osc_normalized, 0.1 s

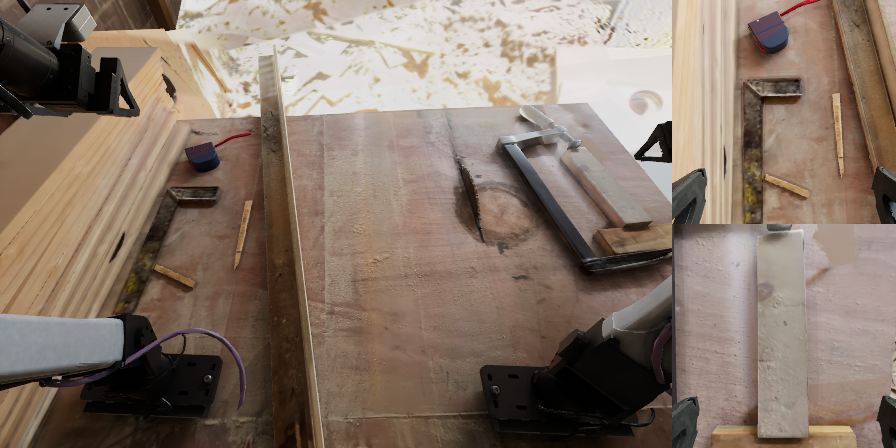R 389 -579 156, 45 6 -89, 15 -99 1, 89. L 282 347 318, 52 1 -85, 0 -100 -1, 89. Camera -83 3 562, 59 4 -81, 4 -100 -2

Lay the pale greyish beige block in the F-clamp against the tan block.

[-0.004, -0.004, 0.016, -0.001, -0.005, -0.004, -1.00, 0.000, 0.000, 0.000, 0.000, 0.000, 0.000, -0.99]
